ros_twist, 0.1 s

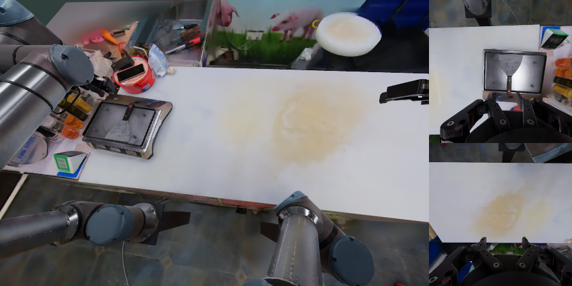R 379 -408 414, 48 1 -88, -1 100 1, 88. L 452 492 283, 15 -1 -99, 4 100 0, 51. Camera 78 -10 752, 39 11 -91, 12 -99 -7

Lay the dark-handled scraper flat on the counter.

right_twist: {linear: {x: 0.000, y: 0.000, z: 0.000}, angular: {x: 0.00, y: 0.00, z: 0.00}}
right_gripper: {position: 0.088}
left_twist: {linear: {x: 0.027, y: 0.028, z: -0.203}, angular: {x: -0.01, y: 0.15, z: -0.01}}
left_gripper: {position: 0.050}
